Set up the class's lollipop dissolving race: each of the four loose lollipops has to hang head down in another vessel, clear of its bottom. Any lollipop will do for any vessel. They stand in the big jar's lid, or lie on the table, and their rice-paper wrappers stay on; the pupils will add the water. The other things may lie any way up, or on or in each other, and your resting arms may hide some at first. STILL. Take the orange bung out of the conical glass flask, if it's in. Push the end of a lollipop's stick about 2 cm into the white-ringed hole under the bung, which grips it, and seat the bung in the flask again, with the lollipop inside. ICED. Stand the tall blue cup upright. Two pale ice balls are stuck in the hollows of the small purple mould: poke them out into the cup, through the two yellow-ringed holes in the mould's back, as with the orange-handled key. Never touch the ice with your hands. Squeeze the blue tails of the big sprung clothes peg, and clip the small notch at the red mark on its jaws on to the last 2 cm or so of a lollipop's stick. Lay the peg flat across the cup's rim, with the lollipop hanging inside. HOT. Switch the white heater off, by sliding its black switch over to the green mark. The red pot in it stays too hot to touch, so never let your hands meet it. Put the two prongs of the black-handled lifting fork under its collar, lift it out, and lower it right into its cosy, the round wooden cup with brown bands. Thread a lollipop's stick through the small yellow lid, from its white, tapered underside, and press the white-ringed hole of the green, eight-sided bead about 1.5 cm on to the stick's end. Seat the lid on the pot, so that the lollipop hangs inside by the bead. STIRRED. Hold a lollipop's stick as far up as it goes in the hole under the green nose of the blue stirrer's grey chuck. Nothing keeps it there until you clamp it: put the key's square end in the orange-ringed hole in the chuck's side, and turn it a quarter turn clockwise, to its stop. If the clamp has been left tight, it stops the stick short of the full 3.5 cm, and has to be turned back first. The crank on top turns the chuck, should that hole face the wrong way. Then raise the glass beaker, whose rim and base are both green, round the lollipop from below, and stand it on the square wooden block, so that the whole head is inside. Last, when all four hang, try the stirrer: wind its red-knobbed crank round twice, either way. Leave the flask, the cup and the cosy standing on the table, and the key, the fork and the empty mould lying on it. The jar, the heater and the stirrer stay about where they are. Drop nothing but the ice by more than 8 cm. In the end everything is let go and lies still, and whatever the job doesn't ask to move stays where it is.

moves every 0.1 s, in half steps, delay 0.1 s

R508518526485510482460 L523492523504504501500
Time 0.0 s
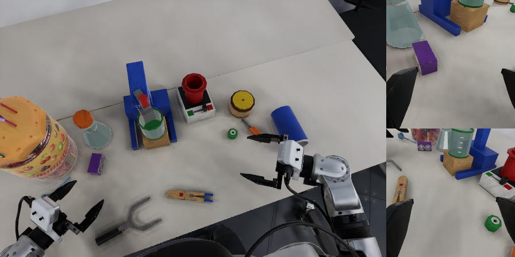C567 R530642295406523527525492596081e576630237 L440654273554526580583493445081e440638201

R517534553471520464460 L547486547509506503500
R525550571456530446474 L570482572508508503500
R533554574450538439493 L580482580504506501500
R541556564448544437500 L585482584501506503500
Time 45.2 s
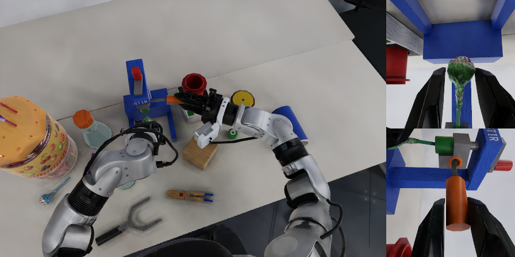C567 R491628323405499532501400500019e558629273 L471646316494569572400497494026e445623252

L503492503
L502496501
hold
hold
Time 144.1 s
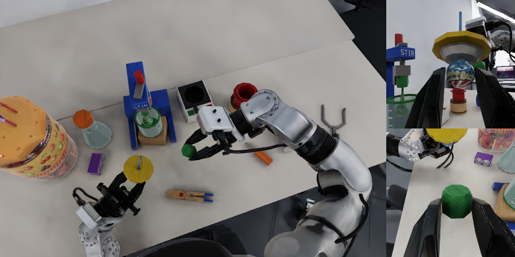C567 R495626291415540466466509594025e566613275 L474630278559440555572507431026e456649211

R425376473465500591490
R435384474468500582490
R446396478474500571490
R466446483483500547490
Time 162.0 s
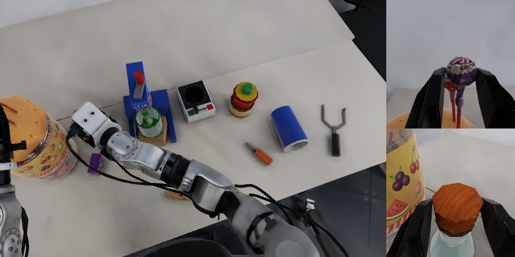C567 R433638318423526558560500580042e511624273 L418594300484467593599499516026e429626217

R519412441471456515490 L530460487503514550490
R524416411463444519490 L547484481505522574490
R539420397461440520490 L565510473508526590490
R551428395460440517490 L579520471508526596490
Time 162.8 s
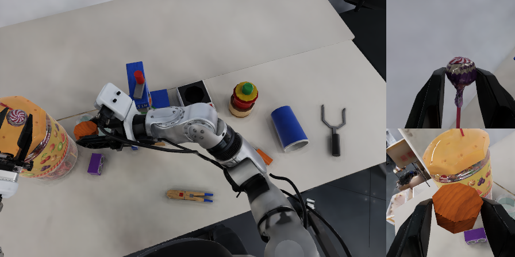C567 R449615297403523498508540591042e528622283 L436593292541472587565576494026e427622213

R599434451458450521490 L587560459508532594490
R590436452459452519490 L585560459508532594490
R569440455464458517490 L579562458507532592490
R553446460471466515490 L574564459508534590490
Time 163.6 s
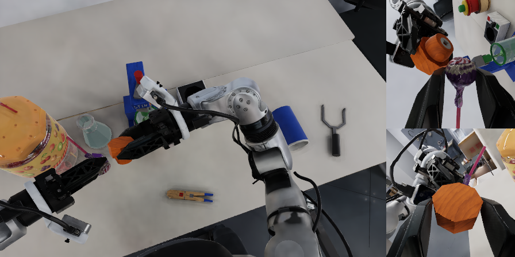C567 R469602285410503456468565569042e538617285 L462610278573534560456590502026e425615216

R504486501 L553574449511538587490
R503486499498498506490 L549578447511538587490
R505504491 L539572450509534576490
R505520481 L533564455507530562490
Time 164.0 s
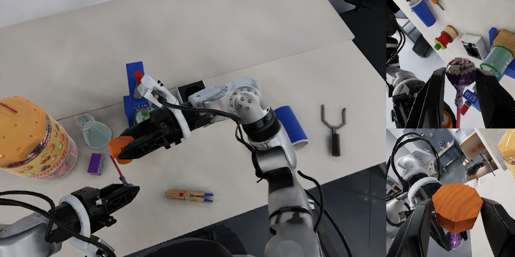C567 R470601284411502455467565569042e540617285 L471619270558565549419553525026e424610219

R502518482 L521540471500518534490
R501504485 L506524489497504514490
R499496496 L498510499494496500490
L497506501495496496490
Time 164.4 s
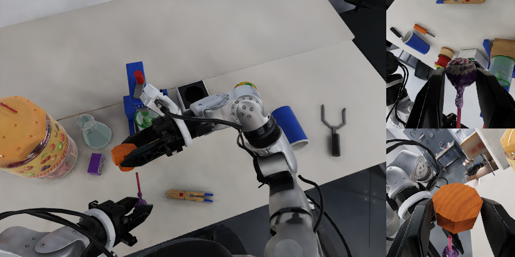C567 R470604282410502456467564569042e541620284 L475624265548575545413533537026e424608222

L497504501497496497490
hold
hold
hold
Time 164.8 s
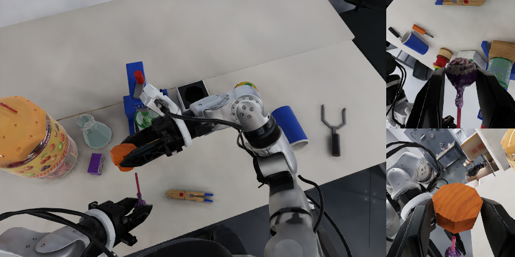C567 R470603282410501456466564569042e541620284 L475625265548575545413534536026e424608222

hold
hold
hold
hold
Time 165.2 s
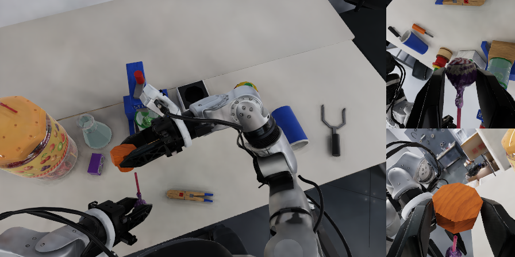C567 R470603282410501455466564569042e541620284 L475625265548575545413534535026e424608222

R506504500
R511506500
R515508499
R515504499
R515504499
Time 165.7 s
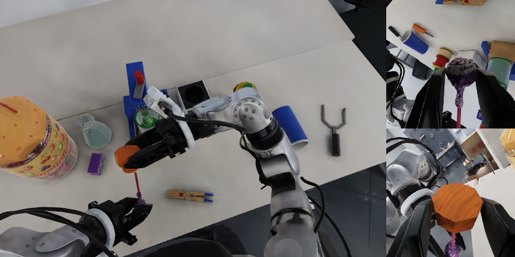C567 R472605282410501456467565568042e543621283 L475625265548575545413534535026e424608222

R508502501
R504500501
hold
hold
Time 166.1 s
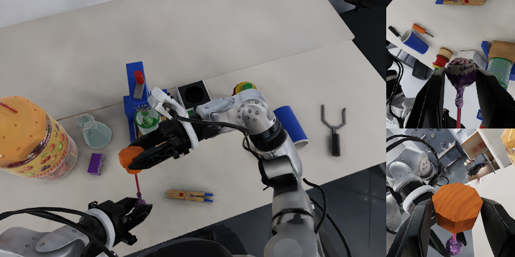C567 R473605281411501455466565568042e544622283 L475625265548575545413534535026e424608222

R503504499
R502508494
R503508492
R502506494
R501502496
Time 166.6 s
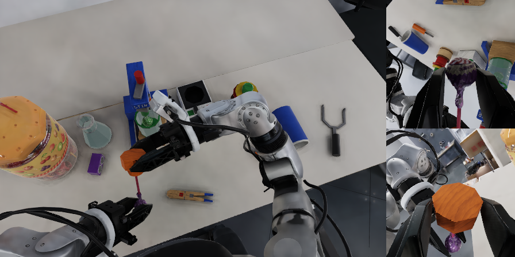C567 R473607281410502456467565569042e545622282 L475625265548575545413534535026e424608222

R500502500
R498500499
R496502499
R498500495
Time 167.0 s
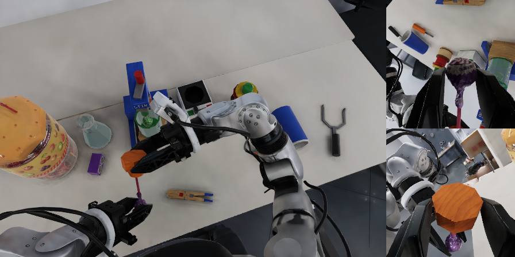C567 R474607280410501455467564569042e545623282 L475625265548575545413534535026e424608222

R500500494
R505498493
R506500496
R504502499
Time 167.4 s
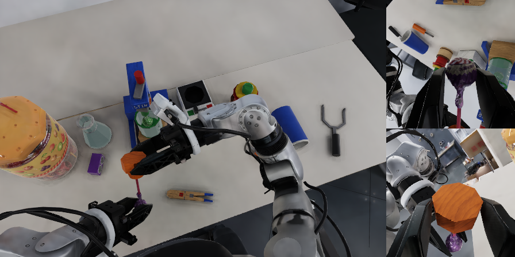C567 R474607280410501456467564569042e545624282 L475625265548575545413535535026e424608222

R502502501
R498502499
R496502499
R496502499
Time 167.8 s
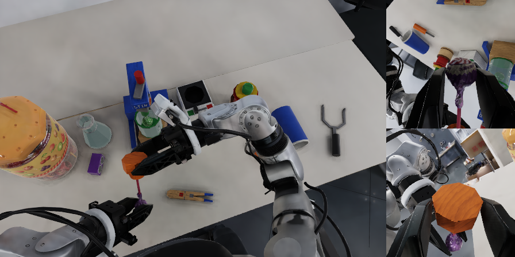C567 R474607279410501456466564569042e545624282 L475625265549575545413535535026e424608222

R496502499
R497502497
hold
hold
